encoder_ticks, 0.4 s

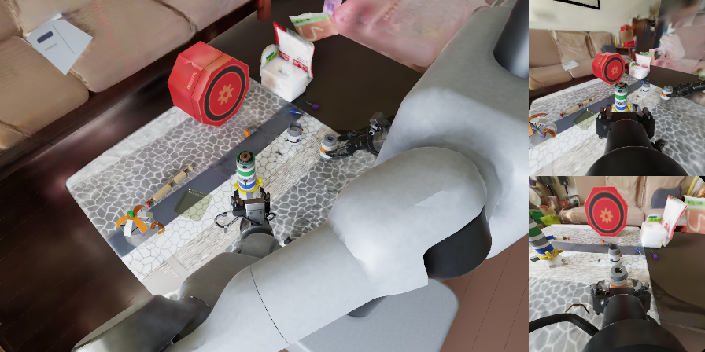R joints -47 24 -60 98 67 28 36, 329 -321 58, 76 6 -65, 6 -100 -1, 79. L joints 4 -32 92 -112 -55 -18 -27, 382 63 193, 63 -62 -47, -70 -71 -1, 57. Camera 28 449 992, 36 -46 -82, -79 -62 0
1517,2318,1362,3162,2810,2372,2452,79,2098,1681,3091,779,1423,1839,1739,57

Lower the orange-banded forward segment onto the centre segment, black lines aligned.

1524,2331,1365,3145,2813,2365,2449,39,2098,1681,3091,779,1423,1839,1739,57
